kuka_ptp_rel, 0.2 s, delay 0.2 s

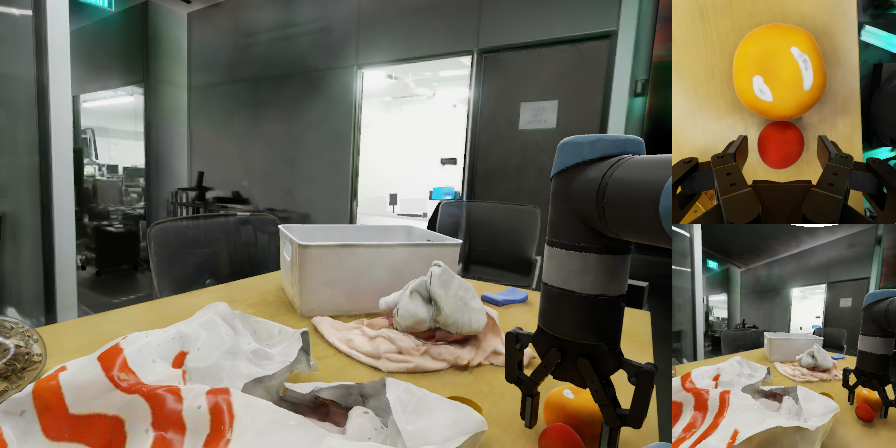R joints -216 -138 148 -100 -90 55, 217 10 42, 0 1 -100, -100 0 0, 62. Camera 107 493 301, 68 -72 -12, -72 -69 4

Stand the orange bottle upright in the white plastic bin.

PTP_REL {A1 5.22, A2 4.52, A3 -3.85, A4 -0.51, A5 0.20, A6 -2.08}
GRIP(84.8)
